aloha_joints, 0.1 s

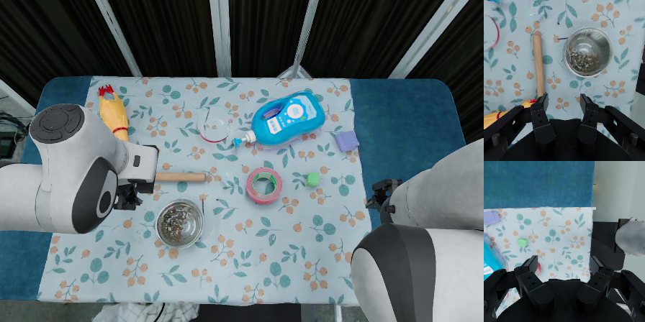R joints -1 -40 0 -154 -1 113 45, 329 -256 304, -1 -2 -100, -100 1 1, 85. L joints -1 -10 -1 -150 0 141 43, 431 235 176, 2 0 -100, -100 -1 -2, 54. Camera 241 -16 844, 37 1 -93, 4 -100 0
[-0.015, -0.171, -0.016, -2.609, -0.004, 2.456, 0.745, 0.63, -0.017, -0.706, 0.008, -2.685, -0.013, 1.972, 0.784, 1.00]

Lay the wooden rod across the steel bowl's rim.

[-0.019, 0.161, -0.022, -2.420, 0.008, 2.585, 0.711, 0.64, -0.017, -0.706, 0.008, -2.685, -0.013, 1.972, 0.784, 1.00]
